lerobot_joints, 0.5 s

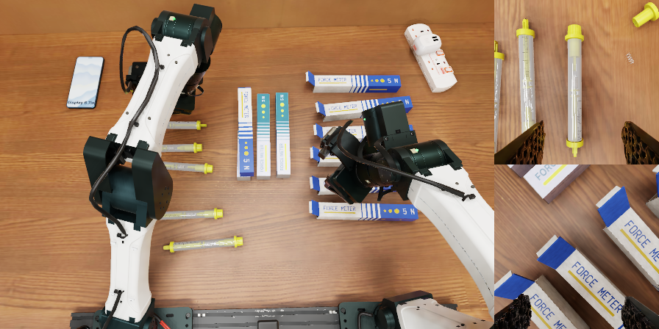R joints 11 82 55 -47 -12 -35, 282 -162 112, 23 26 -94, 73 -68 -1, 59. L joints -16 137 133 -88 -26 -105, 457 192 134, 9 42 -90, 100 -4 8, 50. Camera 68 26 801, 34 0 -94, -3 -100 -1
{"right_j1.pos": 10.9, "right_j2.pos": 81.7, "right_j3.pos": 54.8, "right_j4.pos": -47.0, "right_j5.pos": -12.1, "right_j6.pos": -35.0, "right_grip.pos": 61, "left_j1.pos": -16.4, "left_j2.pos": 137.1, "left_j3.pos": 132.8, "left_j4.pos": -87.7, "left_j5.pos": -25.7, "left_j6.pos": -105.2, "left_grip.pos": 51}

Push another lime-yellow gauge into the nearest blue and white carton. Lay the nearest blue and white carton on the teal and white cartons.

{"right_j1.pos": -7.2, "right_j2.pos": 78.6, "right_j3.pos": 54.0, "right_j4.pos": -57.8, "right_j5.pos": -24.0, "right_j6.pos": -73.0, "right_grip.pos": 61, "left_j1.pos": -19.3, "left_j2.pos": 138.3, "left_j3.pos": 134.6, "left_j4.pos": -88.1, "left_j5.pos": -25.3, "left_j6.pos": -107.9, "left_grip.pos": 52}
